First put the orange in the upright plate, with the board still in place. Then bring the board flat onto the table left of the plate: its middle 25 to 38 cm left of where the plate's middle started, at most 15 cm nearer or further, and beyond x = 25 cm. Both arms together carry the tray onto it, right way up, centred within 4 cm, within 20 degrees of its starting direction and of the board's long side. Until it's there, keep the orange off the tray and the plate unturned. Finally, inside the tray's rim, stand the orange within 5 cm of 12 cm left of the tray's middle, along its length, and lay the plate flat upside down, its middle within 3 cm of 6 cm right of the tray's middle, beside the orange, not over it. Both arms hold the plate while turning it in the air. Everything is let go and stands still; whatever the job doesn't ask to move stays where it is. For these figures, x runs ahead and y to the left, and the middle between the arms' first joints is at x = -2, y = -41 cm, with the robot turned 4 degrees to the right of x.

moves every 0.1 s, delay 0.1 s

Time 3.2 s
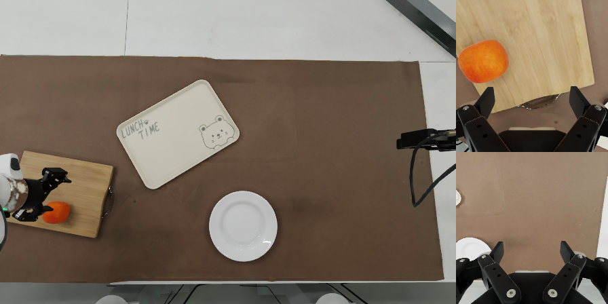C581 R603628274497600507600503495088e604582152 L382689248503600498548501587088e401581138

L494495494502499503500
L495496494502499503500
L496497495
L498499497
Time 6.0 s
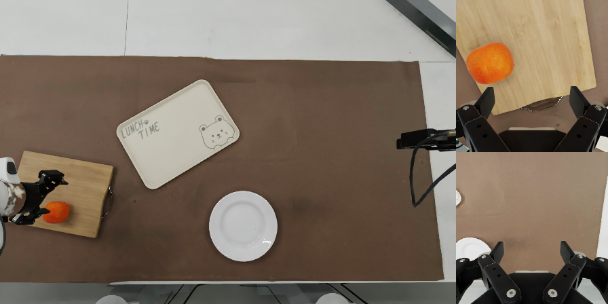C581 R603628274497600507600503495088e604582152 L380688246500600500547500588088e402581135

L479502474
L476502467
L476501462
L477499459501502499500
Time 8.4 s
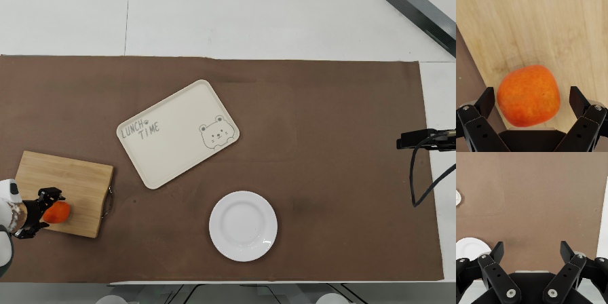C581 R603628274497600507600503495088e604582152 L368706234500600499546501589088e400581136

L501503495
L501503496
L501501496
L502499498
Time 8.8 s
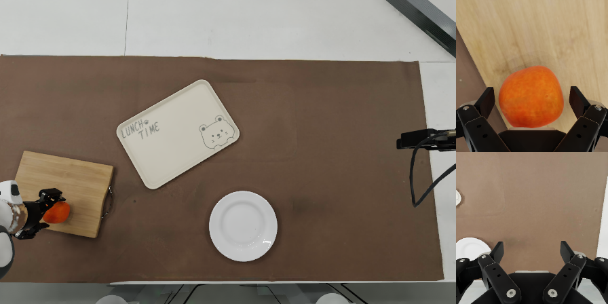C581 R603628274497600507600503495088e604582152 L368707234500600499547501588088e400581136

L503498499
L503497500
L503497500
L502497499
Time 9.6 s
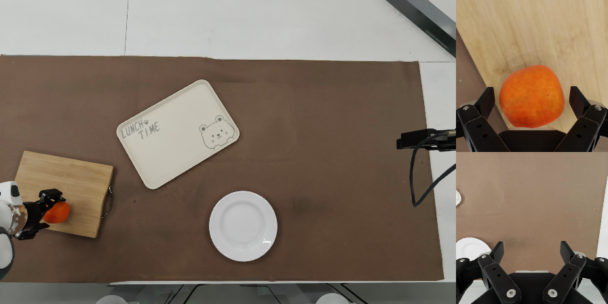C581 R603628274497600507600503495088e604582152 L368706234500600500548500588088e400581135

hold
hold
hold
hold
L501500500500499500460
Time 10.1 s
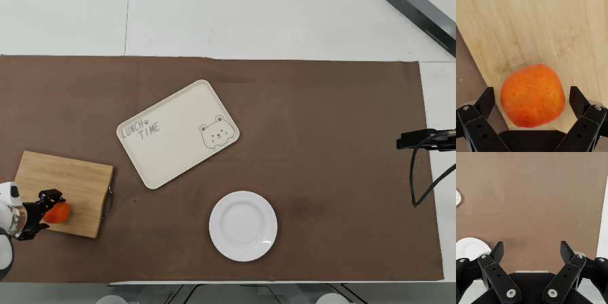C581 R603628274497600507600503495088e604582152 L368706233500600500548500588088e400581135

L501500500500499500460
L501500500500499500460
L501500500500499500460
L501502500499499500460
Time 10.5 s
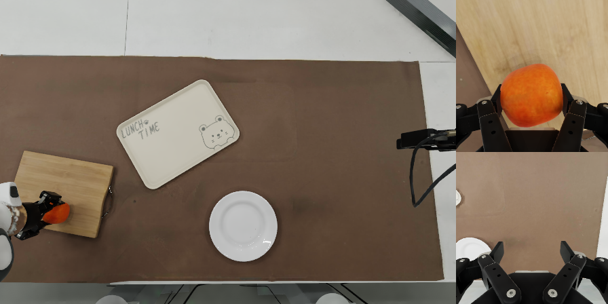C581 R603628274497600507600503495088e604582152 L368706233500600500548500588065e400581135

L501502500499500500460
L501502500499500500460
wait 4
L507481500
L513460499
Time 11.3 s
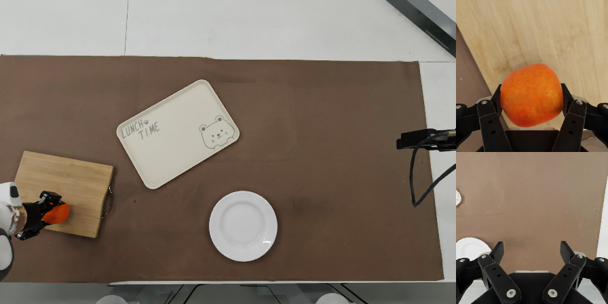C581 R603628274497600507600503495088e604582152 L369706233500600500547500588065e401582133

L526454499500502500490
L534452501502504500490
L532461501503505501490
L536473500503506501490
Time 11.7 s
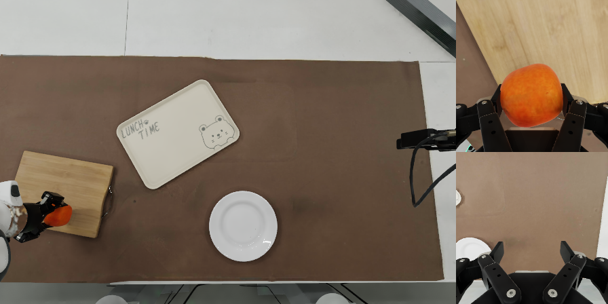C581 R603628274497600507600503495088e604582152 L378696232501600497550502586065e403582128

L538482500503507501490
L542488499503507500490
L544491498503508500490
L545492497502508500490
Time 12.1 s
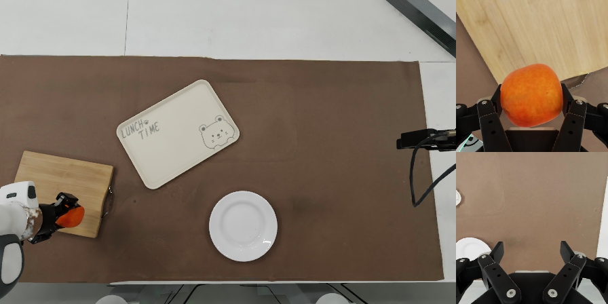C581 R603628274497600507600503495088e604582152 L391693232501600498557502582065e404583123

L545492496503508500490
L531491498503506501490
L531491498503506501490
L534491498503506500490
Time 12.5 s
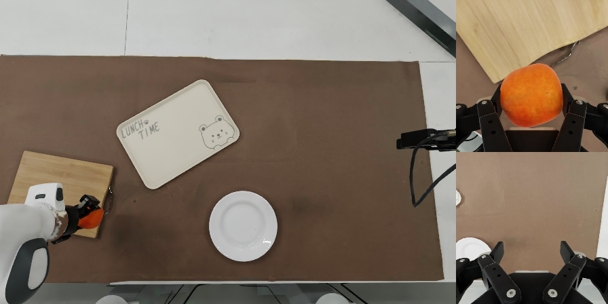C581 R603628274497600507600503495088e604582152 L403693231500600497563502578065e405583121

L541491497503507500490
L531491498503506500490
L532491498503506500490
L534490499503507500490
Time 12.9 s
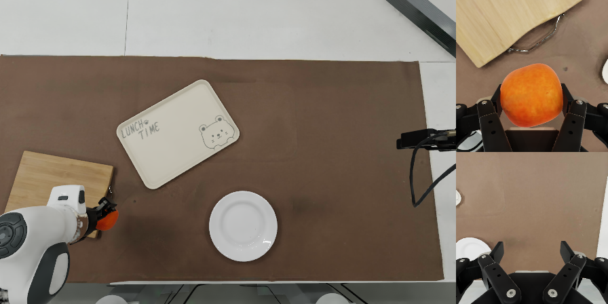C581 R603628274497600507600503495088e604582152 L415694230500600497568502573065e405584121

L540490499503507500490
L531490501503506500490
L533489503503506500490
L536489505503507499490
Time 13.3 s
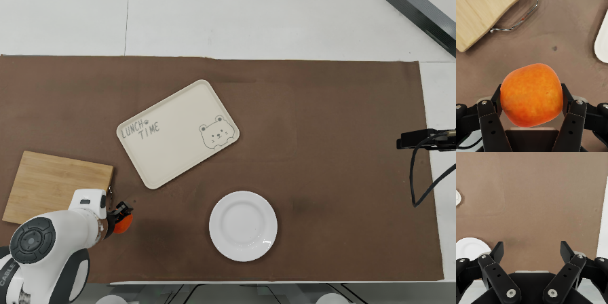C581 R603628274497600507600503495088e604582152 L425694228499600497573502568065e405584120

L544489505503507499490
L535490507503506499490
L537491508502506499490
L540492509502507499490
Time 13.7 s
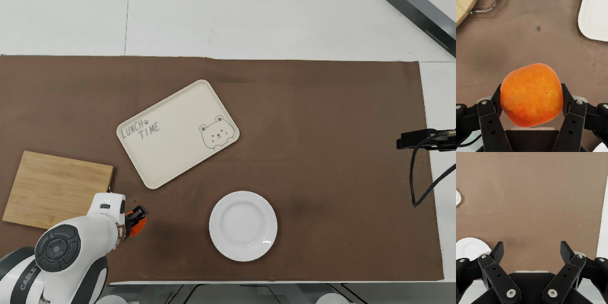C581 R603628274497600507600503495088e604582152 L436693226499600499578502563065e405584120

L547493509501508498490
L538495510501506498490
L541495510501506498490
L543496511501506498490
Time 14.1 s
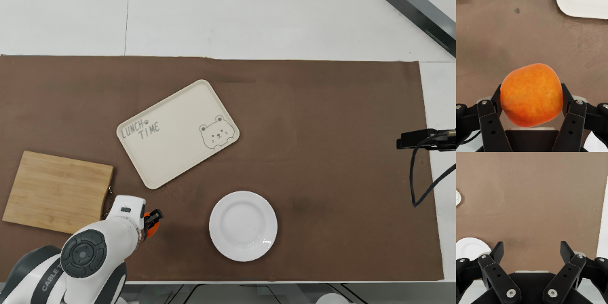C581 R603628274497600507600503495088e604582152 L447692225498600499582502558065e406583122

L550495511501507498490
L541495511501506498490
L542495511501506498490
L544496511501507498490
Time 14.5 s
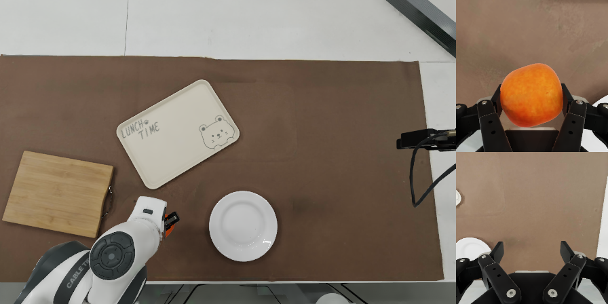C581 R603628274497600507600503495088e604582152 L458692224498600499585502552065e407583126

L550495511501508498490
L540495511501506498490
L542496512501506499490
L543496513501507499490
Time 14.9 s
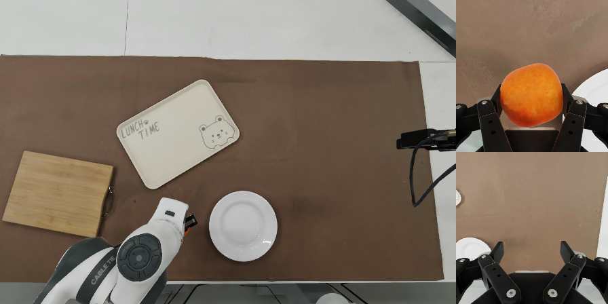C581 R603628274497600507600503495088e604582152 L470692223500600498589501546065e409582131

L549496513502509499490
L538496514502507500490
L539496515502507501490
L541496515503508501490
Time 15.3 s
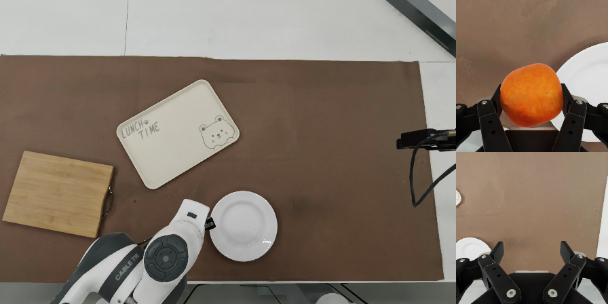C581 R603628274497600507600503495088e604582152 L482692222501600497591500541065e411582137

L547496515503509501490
L538496514503507500490
L540497514502507500490
L542497515502508500490
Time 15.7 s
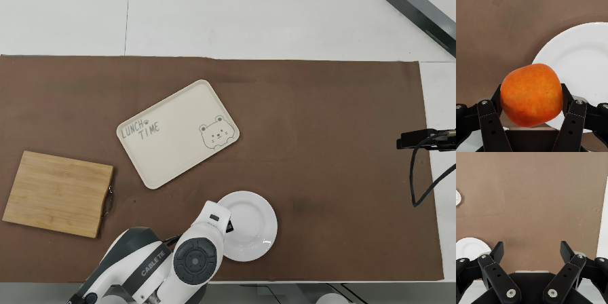C581 R603628274497600507600503495088e604582152 L493692221501600498594500534065e413583144

L547497515503508501490
L552500514502509501490
L553503513502509501490
L547505514501508500490
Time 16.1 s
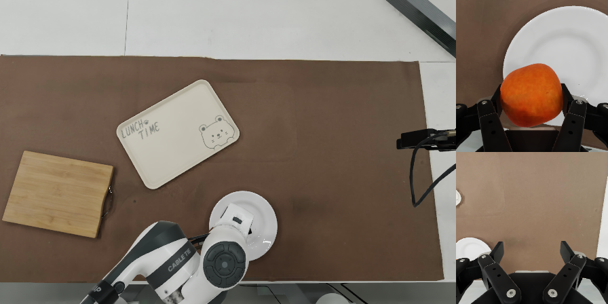C581 R603628274497600507600503495088e604582152 L506692221500600499597500526065e416585153

L542513515501506500490
L536518516501504500490
L529518516502503500490
L524519516502502500490
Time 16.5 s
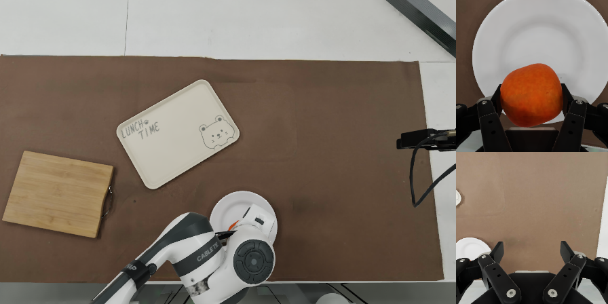C581 R603628274497600507600503495088e604582152 L516698220500600497598501521065e420588162

L519518517503502500490
L515516517503501500490
L512514518504501499490
L510510518504501499490
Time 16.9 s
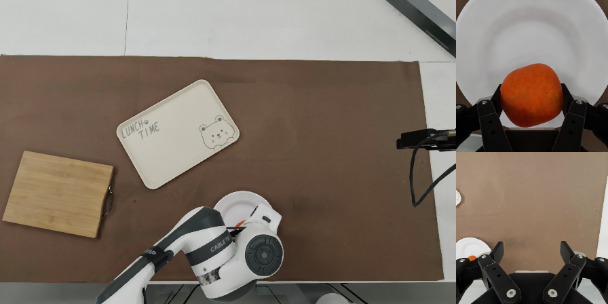C581 R603628274497600507600503495088e604582152 L519703219499600496598501521065e423590168

L508508518504501499490
L507507518505501499490
L507507518505501499490
L506508518505501500490
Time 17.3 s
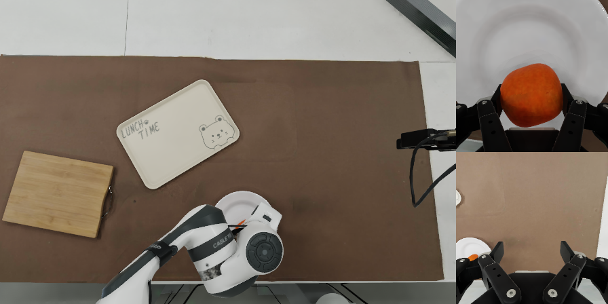C581 R603628274497600507600503495088e604582152 L520706220500600496598501520065e424592170

L505509517504500500490
L505507517504500500490
L505504517504501499490
L505502517505501499490
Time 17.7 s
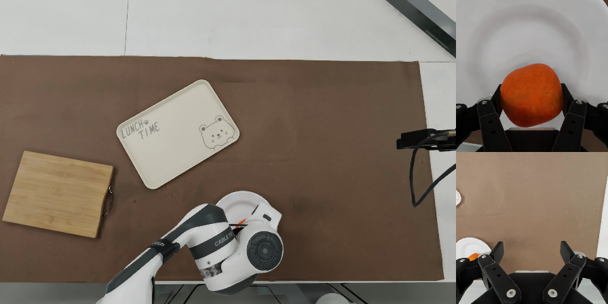C581 R603628274497600507600503495088e604582152 L520708220499600496598501521065e424592171

L505500517505501499490
L504500517505501500490
L504500517505501500490
L504500514503501500490
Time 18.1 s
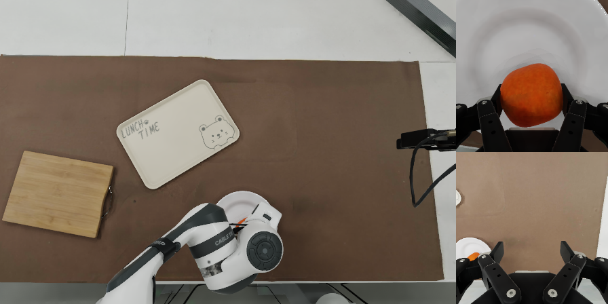C581 R603628274497600507600503495088e604582152 L520708222499600498598501520065e425593172

L505500509
L504500505
L502500502
hold
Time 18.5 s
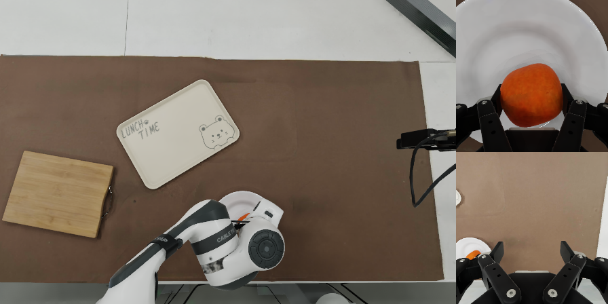C581 R603628274497600507600503495088e604582152 L521708224500600500598500520065e425593173

hold
hold
hold
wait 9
L499499500500500500523
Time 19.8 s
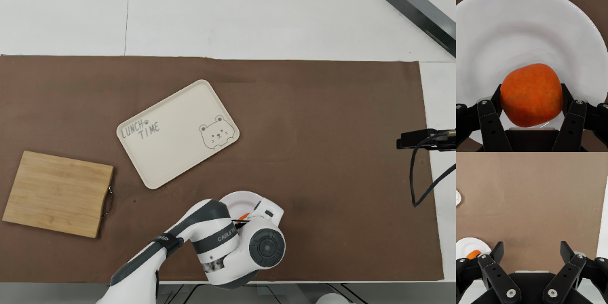C581 R603628274497600507600503495088e604582152 L521709224500600499598500520065e425594173

L499499500500500500523
L499499500500500500523
L499499500500500500518
L499500499500500500505
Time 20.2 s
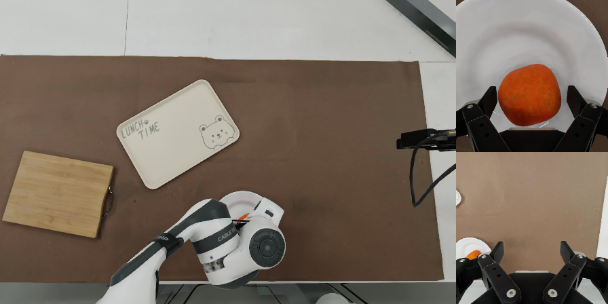C581 R603628274497600507600503495088e604582152 L522708224500600500598500520088e425593173

L499501499
L499501499
L499502498
L499502499
L499502499
L499501499
L499502499
L499483499
L499464499
L497448499
L495439499
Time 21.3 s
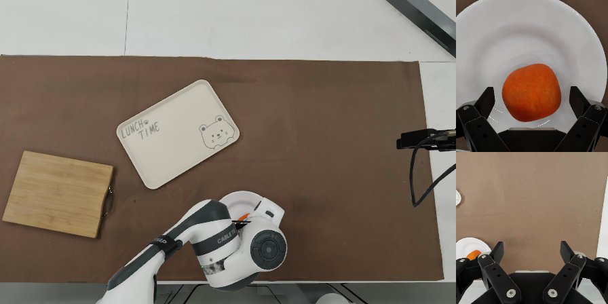C581 R603628274497600507600503495088e604582152 L521703225498600501598501520088e424592170

L481451501499503498494
L468468502498505498494
L465485502498505498494
L459497502497505498492
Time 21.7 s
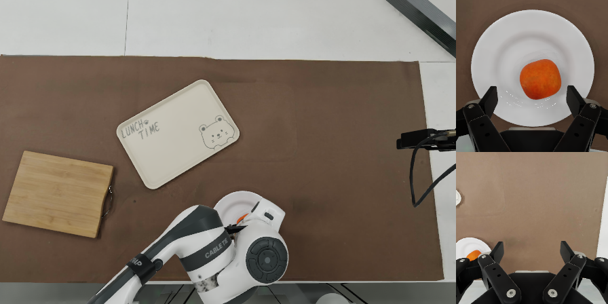C581 R603628274497600507600503495088e604582152 L514690226498600502598501518082e420588162

L457502501498505498493
L454504502498506497493
L465502502499505497500
L464501503500505497493
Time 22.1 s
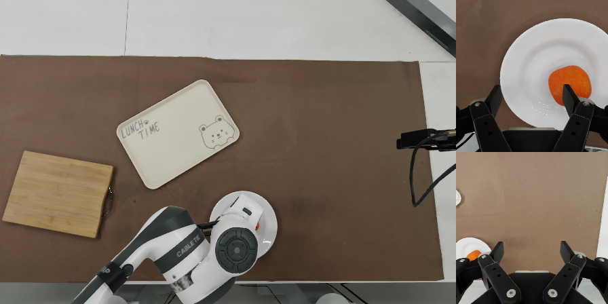C581 R603628274497600507600503495088e604582152 L501691228497600499599503514075e416585156

L463500503501505497493
L458501503500506496493
L467500503500504496500
L465499503501504496493
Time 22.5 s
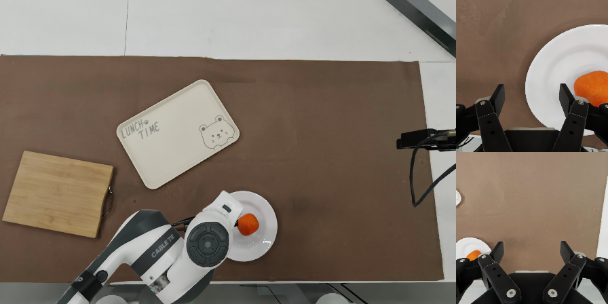C581 R603628274497600507600503495088e604582152 L489692229497600499599503510068e413583149

L464500503501505497493
L459501504501506497493
L468500503501505496500
L467499504501505496493
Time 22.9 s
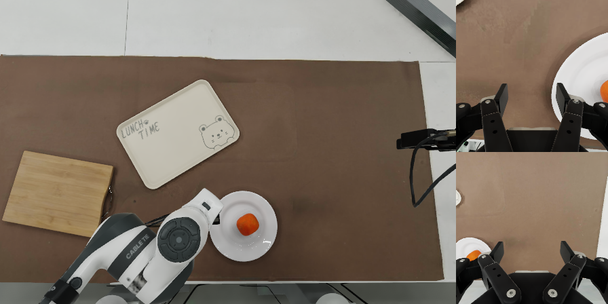C581 R603628274497600507600503495088e604582152 L477693231497600499600503506061e411582144

L465500504501505496493
L460500505501506496493
L469500504501505496500
L468500504501505496493
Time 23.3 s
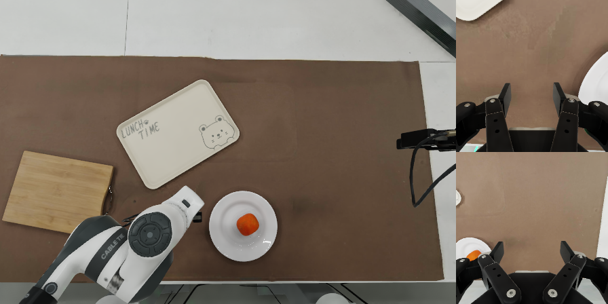C581 R603628274497600507600503495088e604582152 L465694233497600499600503502054e409582139

L466500504501505496493
L461500505501506496493
L469499504501505496500
L468499505501505496493
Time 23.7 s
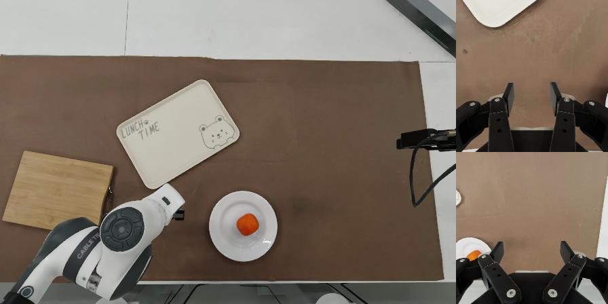C581 R603628274497600507600503495088e604582152 L454695234497600499600503498047e407582136

L467500505501505496493
L462501506501506496493
L470500505502505496500
L468500506502505497492
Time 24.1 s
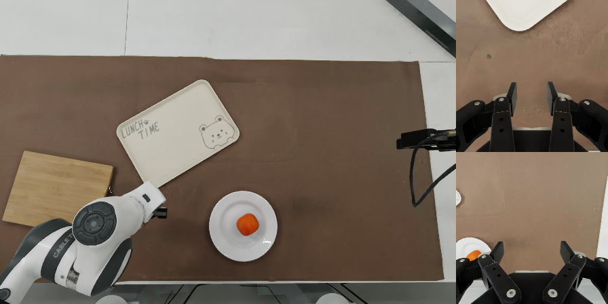C581 R603628274497600507600503495088e604582152 L442696236498600498600502494040e406582134

L466500506502506497492
L460500507502506497493
L468500506502505498500
L466501507502505498495
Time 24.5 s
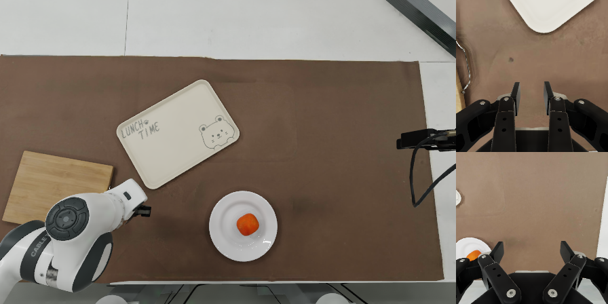C581 R603628274497600507600503495088e604582152 L431697237499600498600501491032e405582133

L463503507503506499494
L459504509503507499494
L457510509503506500500
L460513508503506500500
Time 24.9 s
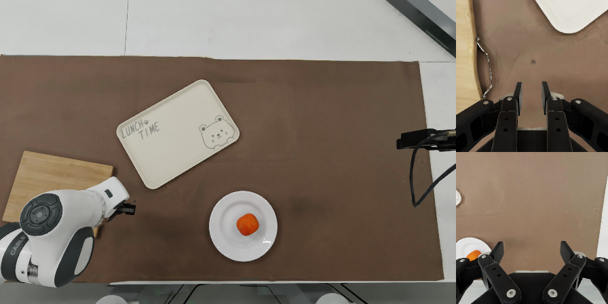C581 R603628274497600507600503495088e604582152 L421699239501600498599499487026e403582133

L466515507502505501500
L476512507502505501500
L483514508502504501500
L487516509501504501500
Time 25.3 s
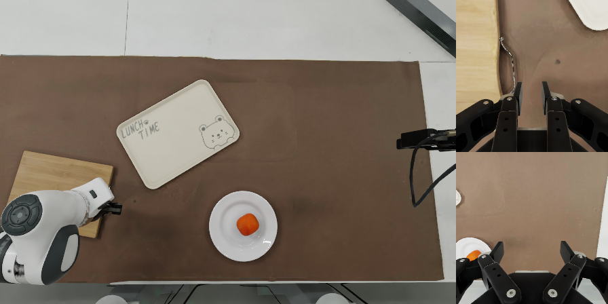C581 R603628274497600507600503495088e604582152 L413702239501600499599499485026e403582134

L488517509501503501500
L488517509501503501500
L489515509501503500500
L489514509501503500500
